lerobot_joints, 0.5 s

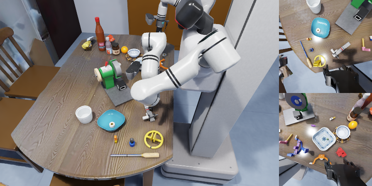R joints -3 76 -69 -102 -117 -106 157, 211 -445 144, 10 3 -99, 35 -94 1, 64. L joints -51 -99 115 122 109 124 -256, 179 159 163, -7 9 -99, -25 -97 -7, 64. Camera 158 725 807, 11 -70 -71, -99 -15 -1
{"right_j1.pos": -3.4, "right_j2.pos": 76.1, "right_j3.pos": -69.5, "right_j4.pos": -102.3, "right_j5.pos": -116.7, "right_j6.pos": -105.8, "right_j7.pos": 156.8, "right_grip.pos": 100, "left_j1.pos": -51.1, "left_j2.pos": -99.2, "left_j3.pos": 114.8, "left_j4.pos": 121.6, "left_j5.pos": 108.7, "left_j6.pos": 124.4, "left_j7.pos": -256.5, "left_grip.pos": 100}

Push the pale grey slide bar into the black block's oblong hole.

{"right_j1.pos": -3.4, "right_j2.pos": 76.1, "right_j3.pos": -69.5, "right_j4.pos": -102.3, "right_j5.pos": -116.7, "right_j6.pos": -105.8, "right_j7.pos": 156.8, "right_grip.pos": 100, "left_j1.pos": -39.8, "left_j2.pos": -96.3, "left_j3.pos": 133.0, "left_j4.pos": 121.3, "left_j5.pos": 128.3, "left_j6.pos": 97.6, "left_j7.pos": -215.4, "left_grip.pos": 62}
